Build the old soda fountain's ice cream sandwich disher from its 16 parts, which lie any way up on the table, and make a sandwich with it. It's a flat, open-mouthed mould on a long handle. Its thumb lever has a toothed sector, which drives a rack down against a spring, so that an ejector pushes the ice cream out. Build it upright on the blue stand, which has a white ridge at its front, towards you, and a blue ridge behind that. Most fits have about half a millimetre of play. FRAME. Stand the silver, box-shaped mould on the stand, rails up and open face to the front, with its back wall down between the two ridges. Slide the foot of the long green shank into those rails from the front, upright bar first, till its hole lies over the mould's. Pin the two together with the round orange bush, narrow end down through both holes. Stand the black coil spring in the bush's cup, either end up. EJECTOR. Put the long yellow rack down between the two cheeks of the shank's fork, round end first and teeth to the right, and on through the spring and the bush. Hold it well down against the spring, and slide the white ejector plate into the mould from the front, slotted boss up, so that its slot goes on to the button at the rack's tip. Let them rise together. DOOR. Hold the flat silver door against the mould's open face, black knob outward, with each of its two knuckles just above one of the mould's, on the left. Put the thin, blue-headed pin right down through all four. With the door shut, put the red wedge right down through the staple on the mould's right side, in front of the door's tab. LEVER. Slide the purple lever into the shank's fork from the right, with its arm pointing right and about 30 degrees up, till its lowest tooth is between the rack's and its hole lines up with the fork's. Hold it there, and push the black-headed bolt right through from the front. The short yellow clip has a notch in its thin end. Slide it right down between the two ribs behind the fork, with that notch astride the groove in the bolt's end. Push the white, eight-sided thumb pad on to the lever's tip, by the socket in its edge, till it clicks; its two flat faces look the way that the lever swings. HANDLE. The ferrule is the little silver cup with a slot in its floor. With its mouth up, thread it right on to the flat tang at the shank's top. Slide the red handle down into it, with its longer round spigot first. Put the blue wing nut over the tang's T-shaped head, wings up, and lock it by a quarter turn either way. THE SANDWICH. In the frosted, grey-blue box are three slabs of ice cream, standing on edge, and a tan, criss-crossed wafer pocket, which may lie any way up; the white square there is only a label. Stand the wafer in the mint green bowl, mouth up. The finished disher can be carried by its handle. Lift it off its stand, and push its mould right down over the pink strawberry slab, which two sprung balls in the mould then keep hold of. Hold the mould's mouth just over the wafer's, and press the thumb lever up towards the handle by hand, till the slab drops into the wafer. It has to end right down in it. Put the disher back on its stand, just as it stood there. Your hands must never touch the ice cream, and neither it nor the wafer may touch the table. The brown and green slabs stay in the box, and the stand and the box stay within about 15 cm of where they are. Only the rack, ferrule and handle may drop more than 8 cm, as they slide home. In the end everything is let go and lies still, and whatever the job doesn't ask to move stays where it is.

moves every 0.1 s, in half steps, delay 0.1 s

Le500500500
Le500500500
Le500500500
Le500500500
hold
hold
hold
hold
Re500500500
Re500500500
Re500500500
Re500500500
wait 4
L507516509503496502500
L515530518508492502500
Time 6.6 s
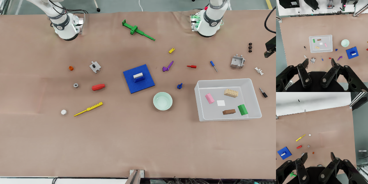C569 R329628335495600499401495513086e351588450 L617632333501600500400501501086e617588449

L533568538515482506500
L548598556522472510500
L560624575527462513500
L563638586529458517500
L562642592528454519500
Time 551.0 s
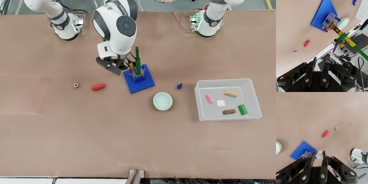C569 R458694360472595511415470544029e400606441 L449696387489548413576448462028e563608455

R481492496495500513490 L466490471478536490500
R481492496495500513490 L469490475480534491500
R481492496495500513490 L472488477482530492500
R486492496497500510490 L474490480483526493500
R492494498496502507490 L479490485487522495500
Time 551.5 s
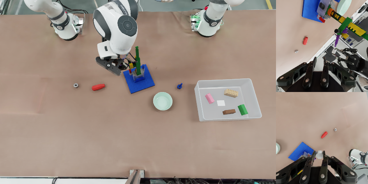C569 R456693359468594509416467543029e400607441 L446695382476539411565438456028e563608454

R497498498 L479490488489520496500
L481490489490518497500
L483490490492518498500
L483492493492514498500
L487492495494512499500
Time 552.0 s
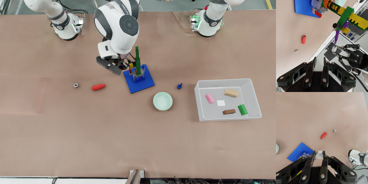C569 R456693359467594509416466543029e401607441 L444695379471535411559434454028e563608453

L488492497496510500500
L487492499496510502500
L488492500496508502500
L488494500498508503500
L488494500498508503500
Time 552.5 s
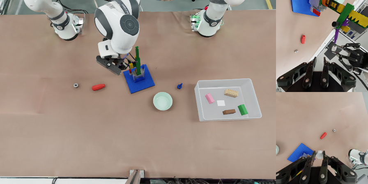C569 R456693359466594508417466544029e401607441 L444695379470535411558433454028e563608453

L488494500498508503500
L488494500498508503500
L490494501498506503500
L490494501498506503500
L490492501498506503500
L490492501498506503500
L490492501498506503500
L490492501498506503500
L490492501498506503500
R502502501 L491494499498506503500
R503502502 L494496499
R505504503501500498490
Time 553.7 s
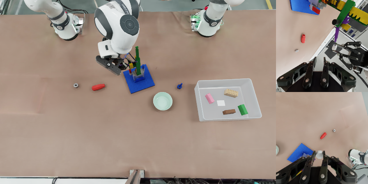C569 R455693359466594508417466544029e401607441 L443694379467533411557432454028e563608453

R507506504
R509506505
R511508504502500497490
R511508504
R511508504
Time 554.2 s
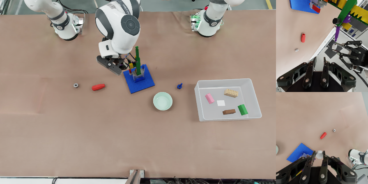C569 R456693359466594508417466544029e401607441 L442694379467533412557433453028e563608453

R512506503501500494490
R514506504501502494490
R514506504501502494490
R512506503501502494490
R512506503501502494490
R512506503501502494490
R512506503501502494490
R512506503501502494490
R512506503501502494490
R512506503501502494490
R510504503
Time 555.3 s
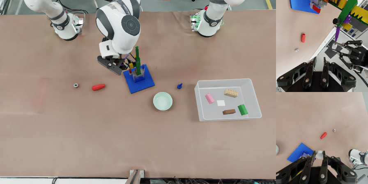C569 R457694360467594508417467544029e401607441 L442694379467533412558433453028e563608453

R505504503
R501502503
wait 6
R501502503
hold
R504500505
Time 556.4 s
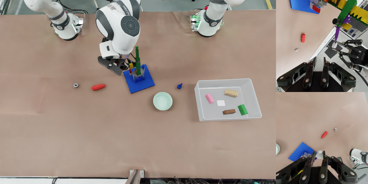C569 R457695360468594509417467545029e401607441 L443694379467533412558433453028e563608453

R504500505
R505502503
R505502503
hold
hold
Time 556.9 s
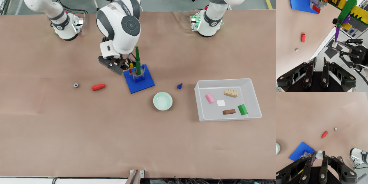C569 R458695360468594509416468544029e401607441 L443694379467533412558433453028e563608453

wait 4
R502502501
R504502500
R506502501
R508502502
R508502502
R511502502498498499490
R509502501
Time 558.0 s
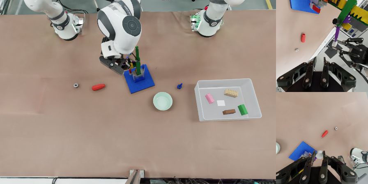C569 R459696361469594509416468544029e402608441 L443694379467533412558433453028e563608453

R509502501
R506502501
R503500502
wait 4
R503500502
R504500500
R506502501
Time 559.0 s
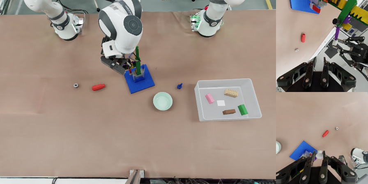C569 R461696362469595509416468544029e402608441 L443694379467533412558433453028e563608453

R507502500
R509504501
R512506503
R515508502
R517508503
R517508503
R516506500
R514504499
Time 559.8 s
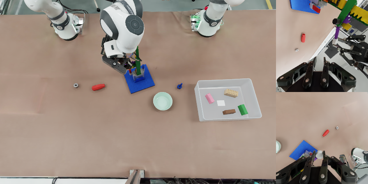C569 R462697362469595508416468544029e403608441 L443694379467533412558433453028e563608453

R513504501
R512504500
R510502499
R510502499
R510502499
R510504499
R510502499
R509504501
R509502501
R509504501
R509504501
R509504501
R509504501
R509504501
R506504501
R506504501
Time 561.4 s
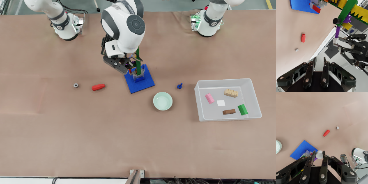C569 R463697362469595508416469544029e403609441 L443694379467533412558433453028e563608453

R506504501
R506504501
R505504503
R503502502
hold
R502502501
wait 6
R500500500500500500514
R500500500500500500514
R500500500500500500514
R498500499500500500508
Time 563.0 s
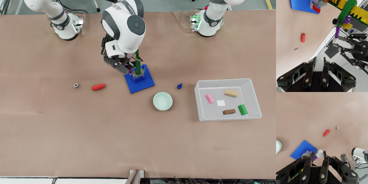C569 R464698363469595509416468544043e404609441 L443694379467533412558433453028e563608453

R493494496
R490490494
R490488494
R488488493
R488488493
R487488495
R487488495
R487488495
R487488495
R487488495
R487488495
R490484494
R491478495
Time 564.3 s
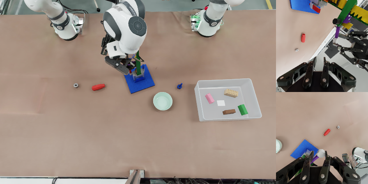C569 R464698362469595509416469544043e404610441 L443694379467533412558433453028e563608453

R491466495499498502500
R490456497501496503500
R474450496506490506500
R458446492512484507500
R439452490516476509500
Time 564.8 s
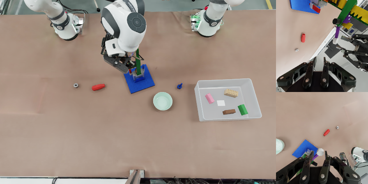C569 R463692362469595510415468543043e403609440 L443694379467533412558433453028e563608453

R425458486518472508500
R415466487522466510500
R408468490524462510500
R399476494532456509500
R391482496539450509500
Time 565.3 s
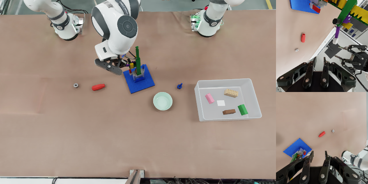C569 R450686359464592518411461522043e400608437 L443694379467533412558433453028e563608453

R379498501545444506505
R371514503552440503505
R372534508551442500506
R376548513550444497500
R386560516546450497500
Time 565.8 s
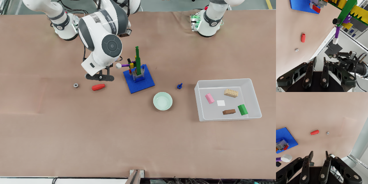C569 R430690358457584531410461481049e396608433 L443694379467533412558433453028e563608453

R392566518542454495500
R392578513540456491500
R391590508538458490500
R389600504537460489500
R388606501535462488500
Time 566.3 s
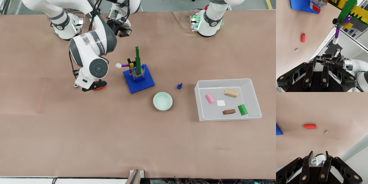C569 R411705360453577542416475452049e393609428 L443694379467533412558433453028e563608453

R394606498532464489500
R401602495527468490500
R412590495524470491500
R420580495521472492500
R433566495517476494500
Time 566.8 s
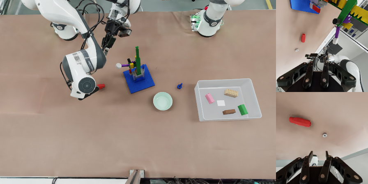C569 R394723359453573549422491438049e392612422 L443694379467533412558433453028e563608453

R443556494515478495500
R454544496512480495500
R461536496509482496500
R465530496506484497500
R467526497505484499500
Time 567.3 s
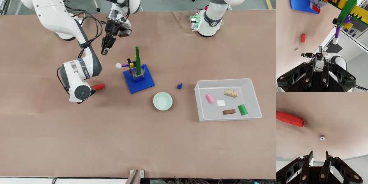C569 R387732358452572551426498433049e391615419 L443694379467533412558433453028e563608453

R472520497505486499500
R473516498505486499500
R478512498504488500500
R482508499504488500500
R484506500503488499500
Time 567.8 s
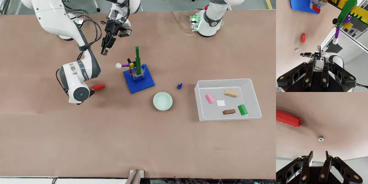C569 R385734358452571551426499432049e391616418 L443694379467533412558433453028e563608453

R485506498503488499500
R485506498502488501500
R484504500502490501500
R484504500502490501500
R484504500502490501500
R484504500502490501500
R484504500502490501500
R486504501503492499500
R490502501503494499500
R495500501
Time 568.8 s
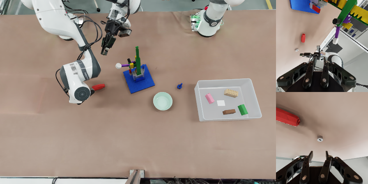C569 R383735358450571550429500429049e391616417 L443694379467533412558433453028e563608453

hold
hold
hold
R498506499500498500511
R500516500500498500511
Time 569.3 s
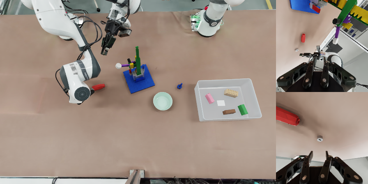C569 R383735358450571550430500429050e391617417 L443694379467533412558433453028e563608453

R499536502500500500511
R497554501
R496568502
R497574501
R499568502
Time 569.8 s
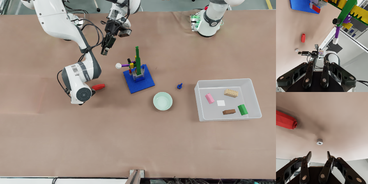C569 R382743358449571549431500428061e392619415 L443694379467533412558433453028e563608453

R501560503
R503546502
R503534502
R506522501
R507516500
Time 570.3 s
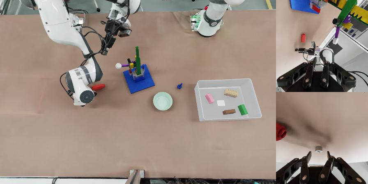C569 R381751359448570549432500427061e393623413 L443694379467533412558433453028e563608453

R509510501
R509508501
R509508501
R509506501
R509506501
R509506501
R511506502
R511506502
R511506502
R507506500
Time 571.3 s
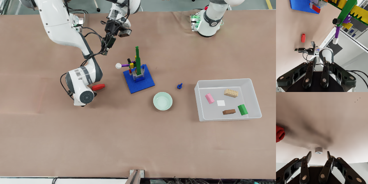C569 R381752359449571549431500428061e393624413 L443694379467533412558433453028e563608453

R505504499
R502502497
hold
hold
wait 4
R500500500
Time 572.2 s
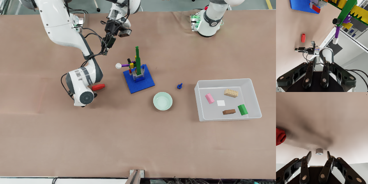C569 R382753359450571550430500429061e394625412 L443694379467533412558433453028e563608453

R499502502
R499504502
R498504503
R497504501
R497504501
R500504500500500500460
R500502500500500500460
R500502500500498500460
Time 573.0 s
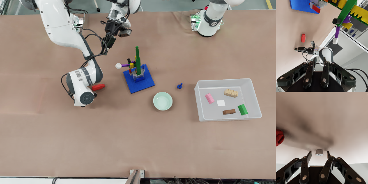C569 R382754359450571550430500429043e394625412 L443694379467533412558433453028e563608453

R500500500500498500460
R500500500500498500470
R500500500500498500471
R500500500500498500470
hold
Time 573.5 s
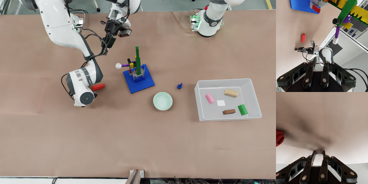C569 R382754359450570550430500429030e394625412 L442694379467533412558433453028e564607453

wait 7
L506492497504496500500
L511484493507494500500
L526464483514488499500
L539446474522484499500
L553424466527480502500
L561410464530480504500
L565404464533482508500
